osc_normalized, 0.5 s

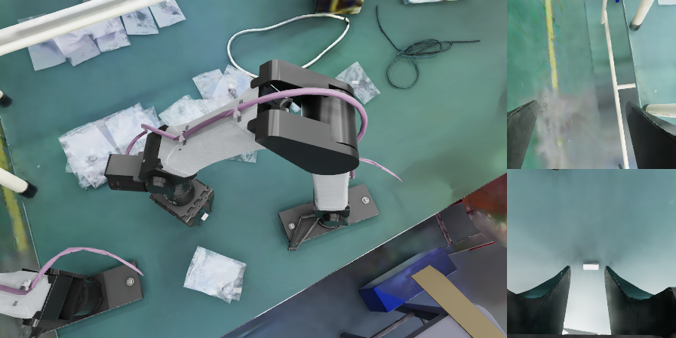R 90 5 17, 0 2 -100, 59 -81 -1, 34. L 276 534 320, 84 2 -55, 1 -100 -2, 87. Camera -113 -37 709, 36 -14 -92, -33 -94 1

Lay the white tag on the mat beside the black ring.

[-0.001, 0.000, -0.003, -0.003, -0.007, 0.000, 0.52, 0.000, 0.000, 0.000, 0.000, 0.000, 0.000, -1.00]
